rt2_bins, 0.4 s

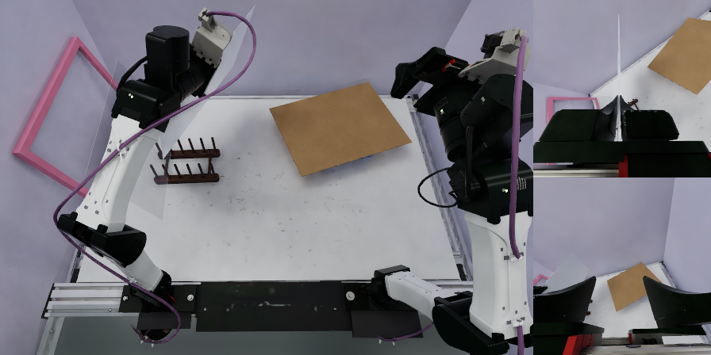R 291 -278 541, 100 -5 2, -4 -95 -30, 93. L 421 149 434, 89 -27 -36, -42 -82 -40, 1. Camera -161 11 946, 51 0 -86, -1 -100 0

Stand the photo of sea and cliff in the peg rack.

0 128 128 128 128 128 128 0 123 196 127 82 159 173 255
